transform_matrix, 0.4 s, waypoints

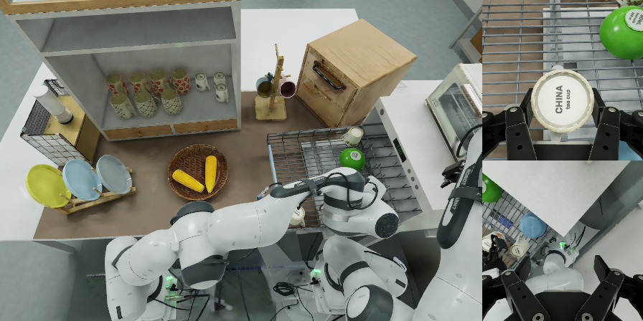R 137 -585 431, -1 0 -100, -73 -68 1, 88. L 288 -362 193, 65 -2 -76, 1 -100 3, 59. Camera -89 18 1090, 49 -2 -87, -5 -100 0
right matrix: 0.683 -0.731 -0.006 0.137 -0.731 -0.683 -0.003 -0.585 -0.002 0.007 -1.000 0.431; gripper: 0.088
left matrix: 0.756 0.006 0.654 0.288 0.023 -1.000 -0.017 -0.362 0.654 0.028 -0.756 0.193; gripper: 0.059

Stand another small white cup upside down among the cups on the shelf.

right matrix: 0.683 -0.730 -0.007 0.136 -0.730 -0.683 -0.004 -0.585 -0.002 0.007 -1.000 0.431
left matrix: 0.762 -0.009 0.648 0.395 -0.005 -1.000 -0.008 -0.263 0.648 0.003 -0.762 0.224; gripper: 0.018
